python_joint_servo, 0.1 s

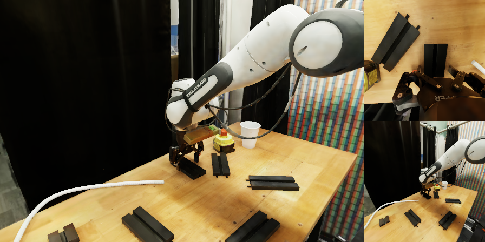R joints 5 43 1 -87 -2 129 4, 700 72 12, -3 0 -100, -5 100 0, 85. Camera 87 492 482, 78 -51 -35, -56 -83 -4
arm.servo_j([0.087, 0.749, 0.022, -1.527, -0.034, 2.247, 0.065])
arm.gripper.move(0.085)

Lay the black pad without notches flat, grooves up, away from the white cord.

arm.servo_j([0.087, 0.758, 0.022, -1.531, -0.034, 2.283, 0.066])
